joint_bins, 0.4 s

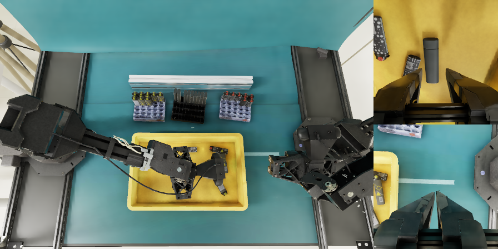R joints 39 -16 34 -24 92 130, -54 -265 181, 53 2 -85, 3 -100 0, 1. L joints -14 26 1 3 66 -20, -94 37 41, 5 5 -100, -100 -8 -6, 31. Camera -158 24 806, 29 -1 -96, 0 -100 1

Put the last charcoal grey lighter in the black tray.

128 128 128 128 128 128 7 135 157 78 118 176 138 118
